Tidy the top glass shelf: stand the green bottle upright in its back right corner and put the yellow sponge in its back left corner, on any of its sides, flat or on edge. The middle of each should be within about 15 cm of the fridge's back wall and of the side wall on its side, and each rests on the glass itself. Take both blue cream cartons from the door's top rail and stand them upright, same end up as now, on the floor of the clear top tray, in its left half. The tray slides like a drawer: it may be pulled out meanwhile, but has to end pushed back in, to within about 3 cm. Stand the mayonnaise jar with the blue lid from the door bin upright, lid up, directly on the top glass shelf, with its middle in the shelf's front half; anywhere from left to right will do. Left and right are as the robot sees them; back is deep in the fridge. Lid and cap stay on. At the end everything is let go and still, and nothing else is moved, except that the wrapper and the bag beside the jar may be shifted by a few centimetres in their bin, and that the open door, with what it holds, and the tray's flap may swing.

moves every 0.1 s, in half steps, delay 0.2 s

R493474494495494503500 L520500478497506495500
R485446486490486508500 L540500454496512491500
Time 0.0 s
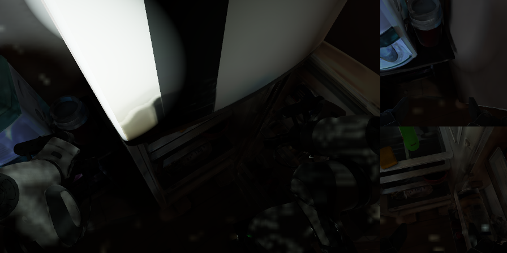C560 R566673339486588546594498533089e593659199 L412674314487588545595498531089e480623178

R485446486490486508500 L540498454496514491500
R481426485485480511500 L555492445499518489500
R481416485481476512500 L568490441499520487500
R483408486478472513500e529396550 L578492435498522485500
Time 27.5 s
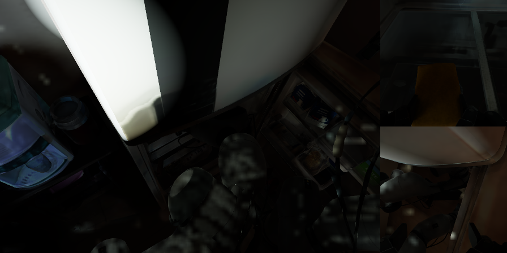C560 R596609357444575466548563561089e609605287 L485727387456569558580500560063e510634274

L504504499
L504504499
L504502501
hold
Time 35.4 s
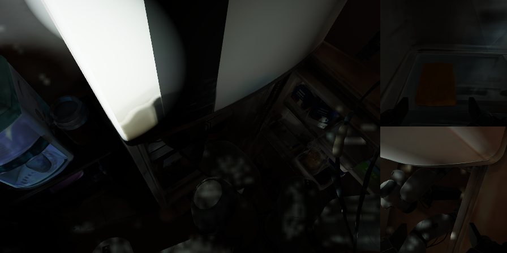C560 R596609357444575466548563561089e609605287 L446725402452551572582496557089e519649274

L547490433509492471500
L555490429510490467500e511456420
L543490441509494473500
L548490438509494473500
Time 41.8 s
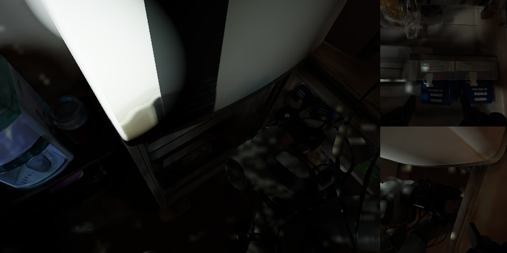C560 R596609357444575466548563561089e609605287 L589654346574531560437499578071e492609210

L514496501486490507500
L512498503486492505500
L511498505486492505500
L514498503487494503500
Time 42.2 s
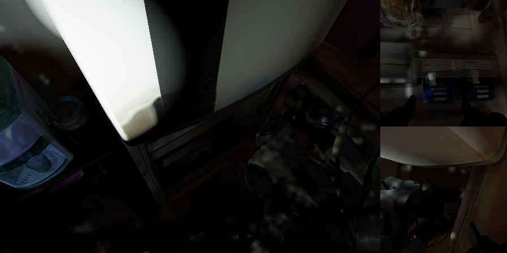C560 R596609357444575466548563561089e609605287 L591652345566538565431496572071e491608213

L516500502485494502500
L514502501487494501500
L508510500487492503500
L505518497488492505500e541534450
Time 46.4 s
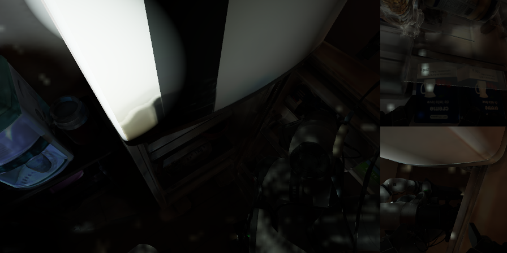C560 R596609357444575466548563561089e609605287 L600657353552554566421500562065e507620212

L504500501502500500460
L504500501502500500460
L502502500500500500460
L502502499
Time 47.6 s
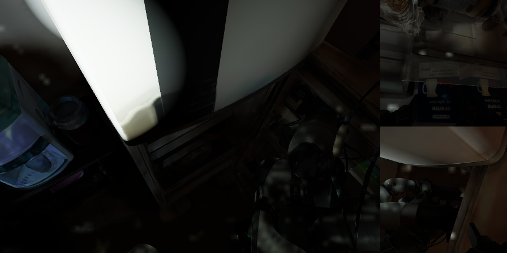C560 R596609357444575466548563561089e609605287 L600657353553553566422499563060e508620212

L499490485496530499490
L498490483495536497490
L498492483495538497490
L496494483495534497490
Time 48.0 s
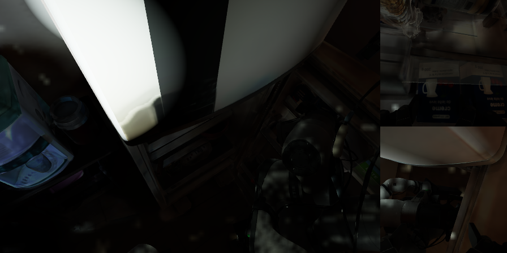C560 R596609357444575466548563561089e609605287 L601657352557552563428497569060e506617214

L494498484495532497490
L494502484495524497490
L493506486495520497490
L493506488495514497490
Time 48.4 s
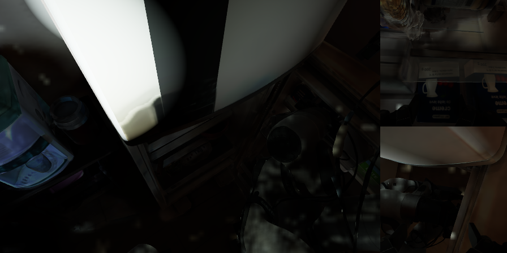C560 R596609357444575466548563561089e609605287 L601657351566553554438497578060e499611220

L494504490496510499490
L494502492496506499490
L494502492498506500490
L493502494
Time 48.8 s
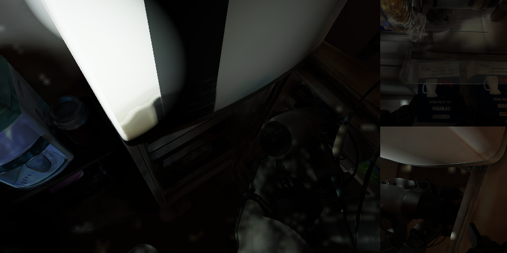C560 R596609357444575466548563561089e609605287 L601657351569552550442498581060e496608223

L493502494
L494502492
L496502493
L498502493
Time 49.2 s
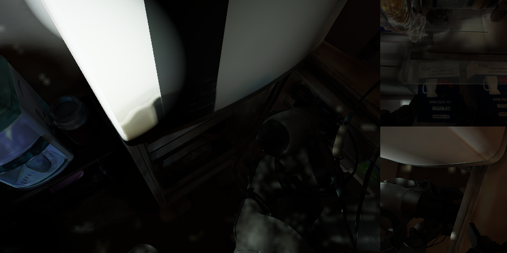C560 R596609357444575466548563561089e609605287 L601657351569552549443498582060e495608224

L498502493
L497502495
L499500498
hold
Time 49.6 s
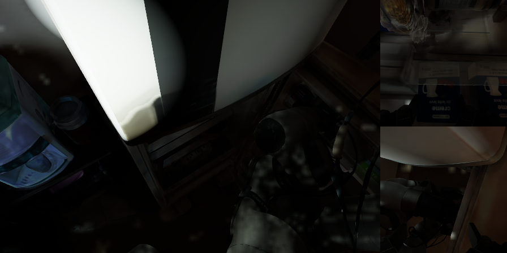C560 R596609357444575466548563561089e609605287 L601657350571552547444500583060e493606225

L497500503
L497500505
L497500505
L497500505
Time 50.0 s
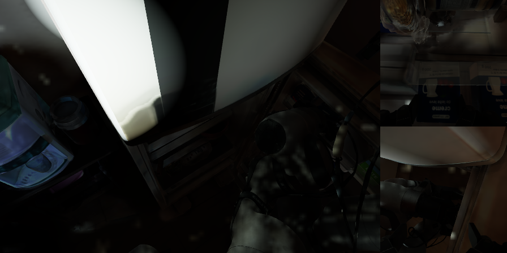C560 R596609357444575466548563561089e609605287 L601657349571553547445499583060e493606225

L497500505
L497500505
L497500505
L497500503
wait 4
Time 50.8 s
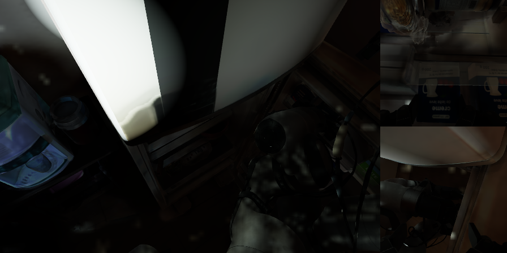C560 R596609357444575466548563561089e609605287 L600657350570553548444500583060e493606225

hold
hold
hold
hold
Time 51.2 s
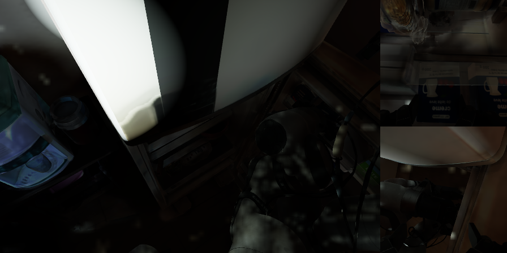C560 R596609357444575466548563561089e609605287 L600657350570553548444499583060e493606224

hold
Le519514482
Le538530464
Le554546447
L505500497e553544451
L507502498
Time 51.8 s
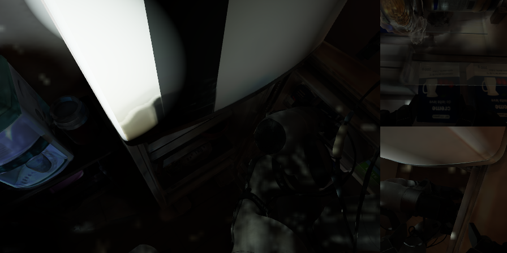C560 R596609357444575466548563561089e609605287 L600657350570553548443500582060e495608222

L505502497
L505502497
L503502497
L502502499495502497490
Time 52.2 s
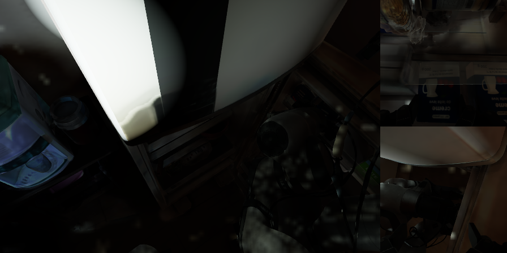C560 R596609357444575466548563561089e609605287 L600657350569553550443497582060e501613216

L502502499495502497490
hold
hold
hold
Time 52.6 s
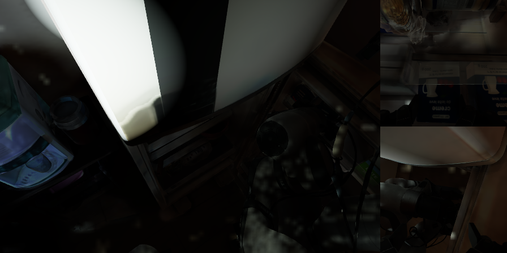C560 R596609357444575466548563561089e609605287 L600657350569553549443498582060e502614216

hold
hold
hold
hold
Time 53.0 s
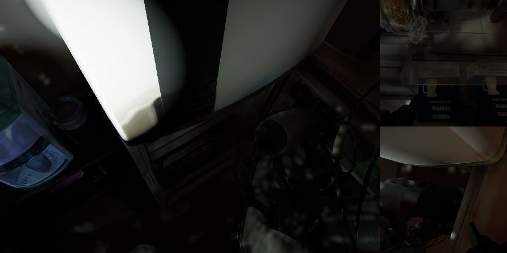C560 R596609357444575466548563561089e609605287 L600657350570553549443499582060e502613216

hold
hold
L502502499501500502518
L502502499501500502518
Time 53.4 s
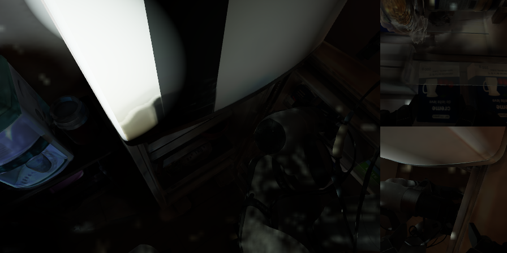C560 R596609357444575466548563561089e609605287 L600657350570553548443500582060e501613217

L502502499501500502518
L500498502502500500512
L494494507
L494492509
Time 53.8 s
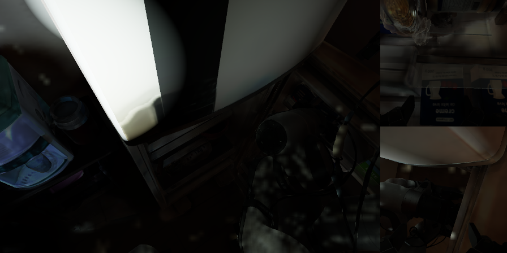C560 R596609357444575466548563561089e609605287 L601658349570553547444500583076e501613217

L494492509
L497494505
L497494503
L498496501
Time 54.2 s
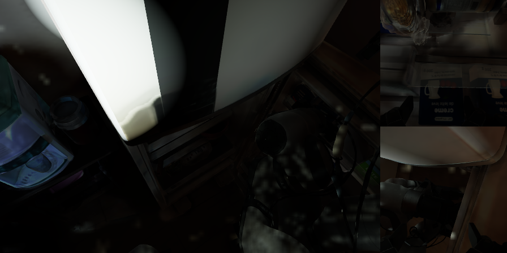C560 R596609357444575466548563561089e609605287 L601658349570553548444500583078e501613217

hold
hold
L500498500505502495500
L502498500509502490500
L504498499511502482500
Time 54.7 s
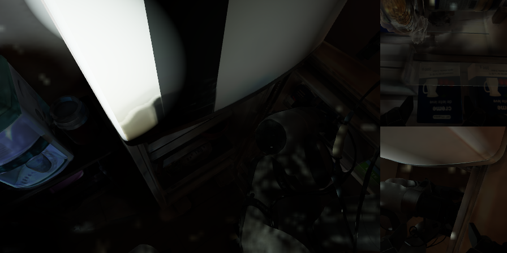C560 R596609357444575466548563561089e609605287 L600657350570553548443500583078e501613217

L505504497511502480500
L505510495511502480500
L503512495511502480500
L503512495511502480500
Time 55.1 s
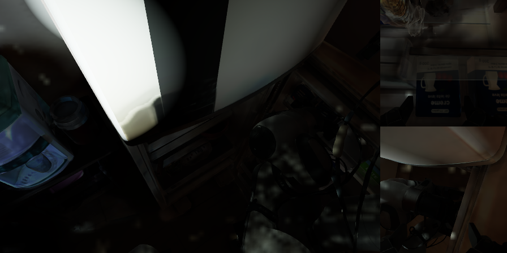C560 R596609357444575466548563561089e609605287 L601655351575543550445499583078e500612217

L503512495511502482500
L503512495513504482500
L506512493513504481500
L503510495510502486500
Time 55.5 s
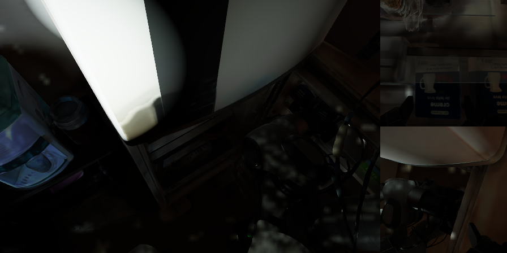C560 R596609357444575466548563561089e609605287 L601655351579532552445500584078e501612217

L500508498508500494500
L498504500507500498500
hold
L498502501504500499460
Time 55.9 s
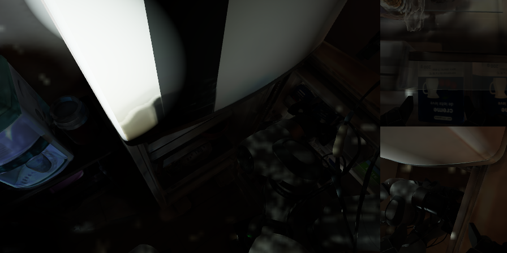C560 R596609357444575466548563561089e609605287 L602656350581526552446501584078e501613217

L498504500502500499460
L498506500502500499460
L499506498502500500460
L499506498502500500460
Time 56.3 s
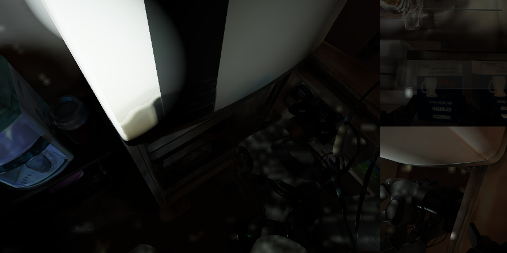C560 R596609357444575466548563561089e609605287 L602656351582524552446500584063e502614216

L499506498500500502460
L499506498498500501460
L499506498
L499506498
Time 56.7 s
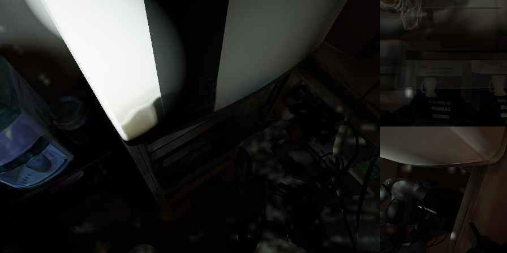C560 R596609357444575466548563561089e609605287 L602655351582523552446499584060e504616214

L499506498
L499506498
L497496497
L493484496
L493468494
L493454494
L495440497
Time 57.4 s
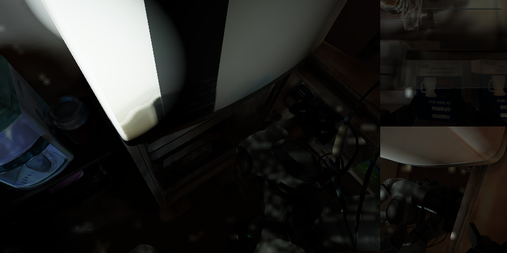C560 R596609357444575466548563561089e609605287 L602656350582525552447499585060e504616214

L496426499
L498426501499498494490
L499426504500498492490
L501436506500498492490
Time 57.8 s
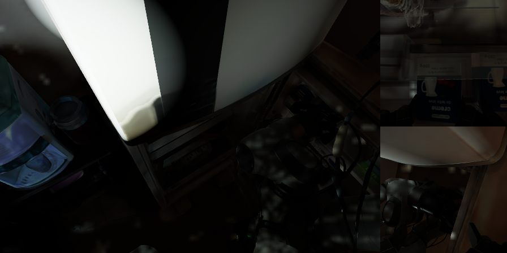C560 R596609357444575466548563561089e609605287 L601653349581527551447498585060e502615213

L501446506499498494490
L495454503499498494490
L490456498501498494490
L483458494501498494490
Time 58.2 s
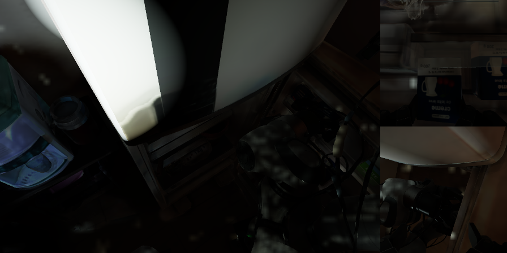C560 R596609357444575466548563561089e609605287 L601649349581527551447498585060e501614213

L474464487501498494490
L467468484
L461472482
L457476481
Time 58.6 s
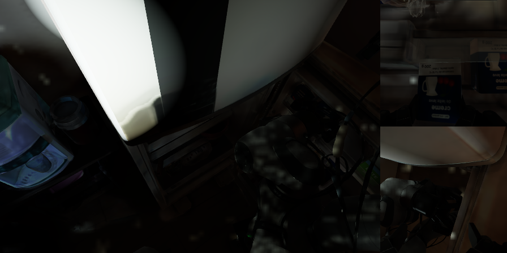C560 R596609357444575466548563561089e609605287 L599647348582526552447499585060e499613211

L453478480
L453476480
L455474481
L462474480
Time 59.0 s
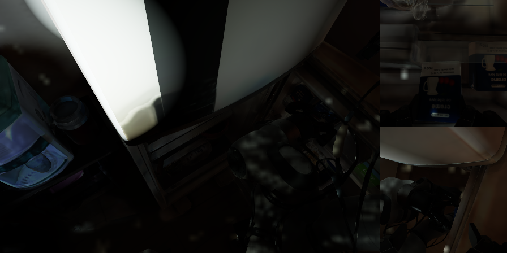C560 R596609357444575466548563561089e609605287 L594647345581526552446499584060e495612208

L473474483
L482472483
L488472483
L492472482503504497490
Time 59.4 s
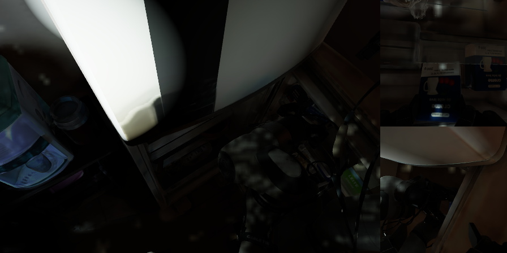C560 R596609357444575466548563561089e609605287 L588647344581526553445500584060e492611205

L493472480505504497490
L493472480505504497490
L494472482505504497490
L496472484
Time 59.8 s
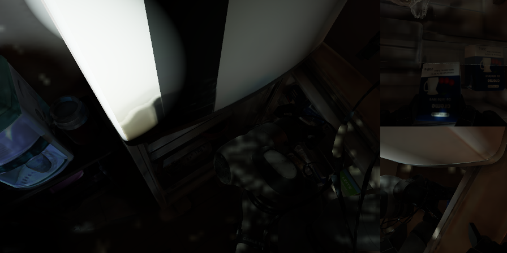C560 R596609357444575466548563561089e609605287 L586647343581526553445500584060e490610204

L496472484
L496472484
L496472484
L498472485
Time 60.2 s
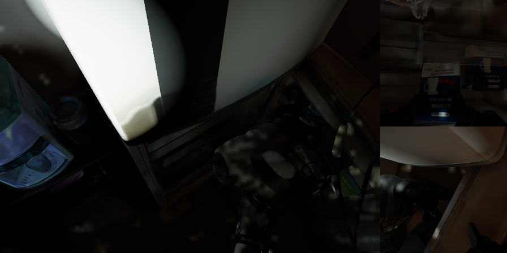C560 R596609357444575466548563561089e609605287 L586648342581526552446501584060e490610204

L498470485
L497470487
L497470487
L497470487
L497470487
L497470487
L497470487
L500490498501500502490
L506508510498500508490
L509514513495502511490
L514520518490502514490
L519526523487502518490
L522530526485500519490
L521526530486500515490
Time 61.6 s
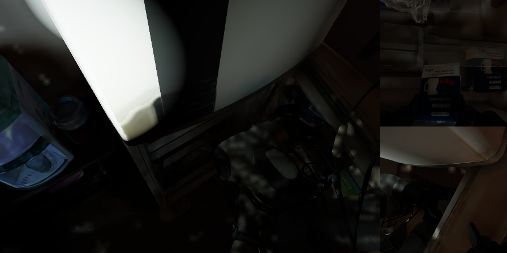C560 R596609357444575466548563561089e609605287 L587648342581530551447498585060e490610205

L519518531488498514490
L519510531492498508490
L519502531495498505490
L526496529496500501490
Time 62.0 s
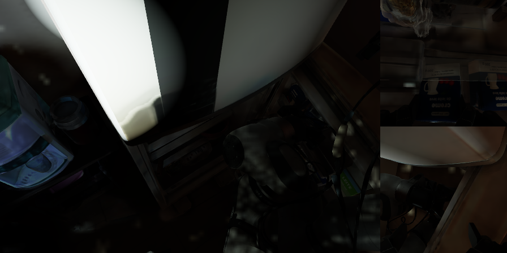C560 R596609357444575466548563561089e609605287 L589655343578543546450498586060e491608210

L531490526
L535486525
L538486522500502498490
L541488518
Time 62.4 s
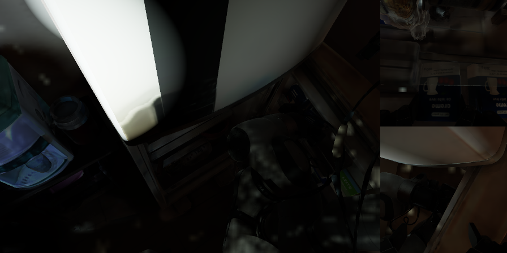C560 R596609357444575466548563561089e609605287 L591657346576546545450499587060e492608214

L543488517500504498490
L546488515499504496490
L546488513499506496490
L546490513499506496490
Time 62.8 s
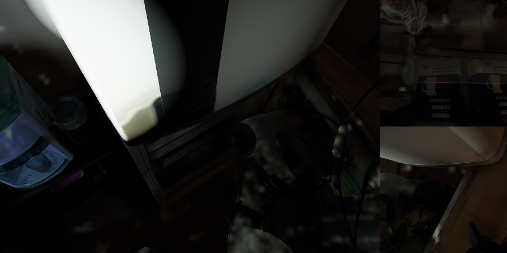C560 R596609357444575466548563561089e609605287 L594656348577546545450498587060e494608216

L546490513499506496490
L542490512499506498490
L537490509499508498490
L530490505499506498490
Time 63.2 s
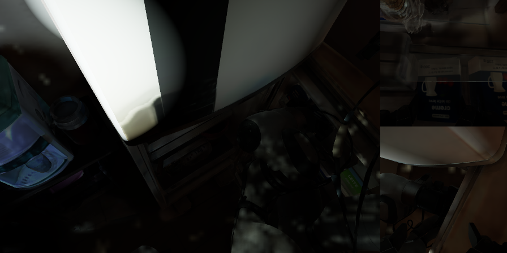C560 R596609357444575466548563561089e609605287 L597656350577546544451498587060e496609219

L524490502499506498490
L515492498499506498490
L510492492499506498490
L505494489499506498490
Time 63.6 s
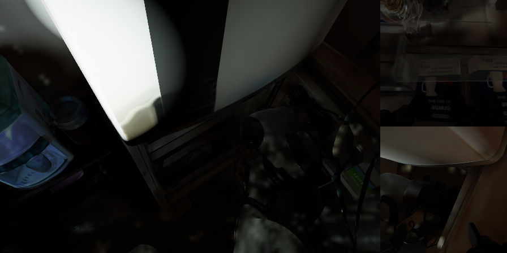C560 R596609357444575466548563561089e609605287 L599656351577546544452498588060e497609220

L499494485499506498490
L494494482499506498490
L492496482499506498490
L490496481499506498490
L494498484499506498490
L497500487499506498490
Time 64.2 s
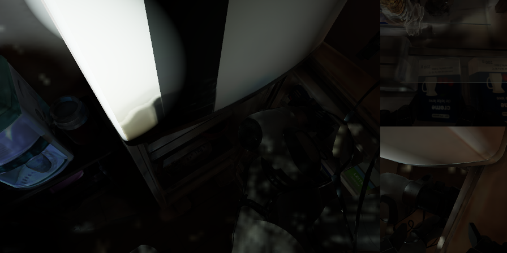C560 R596609357444575466548563561089e609605287 L598656349577546543452499588059e496609220

L500500490500506498490
L502500492500506498490
L502500492500506498490
L502498492500506498490
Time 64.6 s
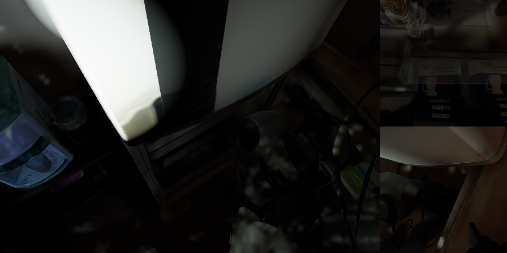C560 R596609357444575466548563561089e609605287 L597656349578546543452499588059e495608219

L502498492500506498490
L502498492
L502500492
L503500495
L503498495
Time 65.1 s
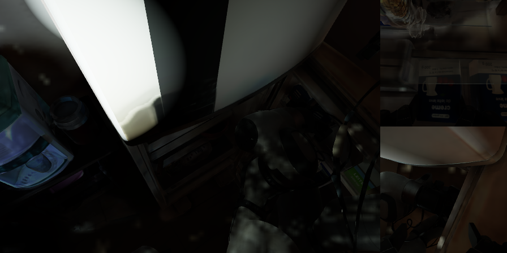C560 R596609357444575466548563561089e609605287 L597656348578546542453499588059e494607220

L505498497
L505498497
L504498499
hold
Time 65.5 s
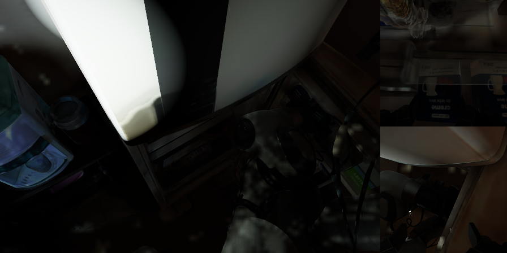C560 R596609357444575466548563561089e609605287 L597656348579545541454500589059e492606221

hold
hold
hold
hold
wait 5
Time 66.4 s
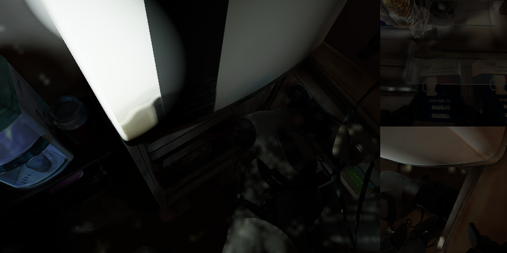C560 R596609357444575466548563561089e609605287 L597656347579545540455500589059e493607220

Le524518479
Le544534463
L499498504e560552449
L494498507
L492498508
L490498508
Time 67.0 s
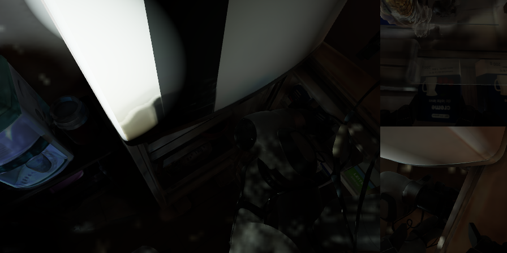C560 R596609357444575466548563561089e609605287 L599657347580545539456501590059e496609218

L490498508
L490500508
L490500508
L492500506
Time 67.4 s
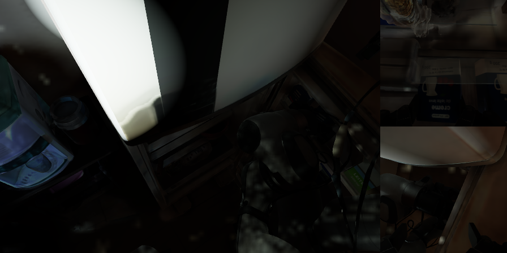C560 R596609357444575466548563561089e609605287 L599656347579546541454499589060e501614213

L495500503
hold
L503500497
L503500497
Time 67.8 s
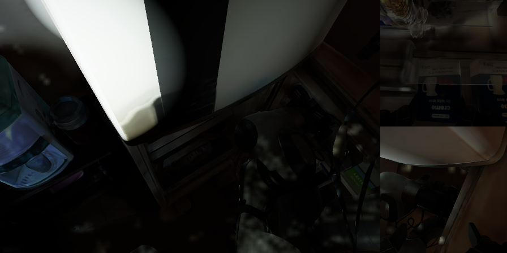C560 R596609357444575466548563561089e609605287 L597657348578546542453500588060e501614213

L503498497
L503498497
L503498497
L503500497
L505500495
L505500495
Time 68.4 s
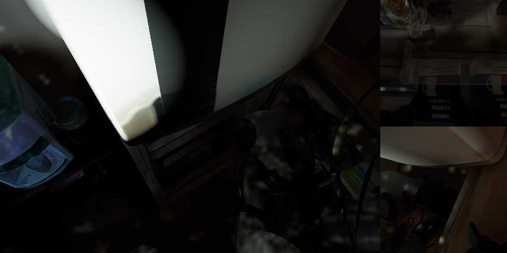C560 R596609357444575466548563561089e609605287 L597657348579545541454500589060e501614214

L505500495
L505498495
L505498495500500500518
L505498495500500500518
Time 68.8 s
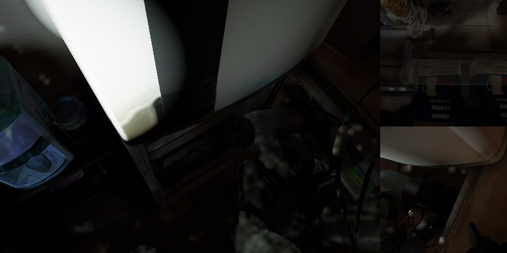C560 R596609357444575466548563561089e609605287 L597657348579545541454500589060e500613214

L505498495500500500518
L502498499500498500512
L499496504
L496496507
